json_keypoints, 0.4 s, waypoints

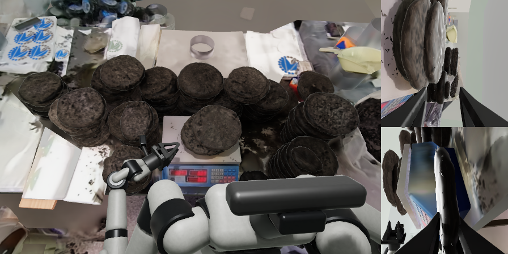R 138 -238 88, 90 42 -14, -13 -5 -99, 15. L 304 150 287, 56 -82 -14, 8 -11 99, 36. Camera -62 157 1079, 50 -7 -87, -6 -100 5
{"right": {"points": [30.5, -287.7, 105.4, 140.6, -236.9, 105.4, 136.0, -238.8, 71.3]}, "left": {"points": [236.4, 247.6, 303.3, 306.2, 146.7, 314.9, 301.7, 152.8, 259.2]}}

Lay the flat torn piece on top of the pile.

{"right": {"points": [50.6, -306.1, 280.1, 146.8, -235.1, 266.4, 143.7, -237.4, 246.8]}, "left": {"points": [236.5, 248.5, 302.5, 306.3, 147.5, 312.8, 301.6, 154.1, 257.5]}}
